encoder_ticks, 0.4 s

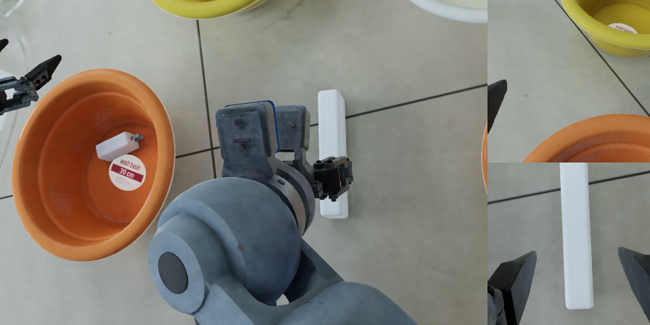R joints -51 68 -20 98 83 -40 68, 400 -58 132, 35 2 -94, 7 -100 0, 59. L joints 69 -72 -44 -94 1 30 34, 540 314 236, 78 -24 -57, -30 -95 -1, 101. Camera 301 -201 716, 16 37 -92, 7 -93 -37
1469,2824,1815,3163,2993,1598,2822,59,2835,1226,1552,983,2062,2392,2439,101

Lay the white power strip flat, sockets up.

1524,2823,1733,3033,2966,1674,2709,58,2835,1226,1552,983,2062,2392,2439,101
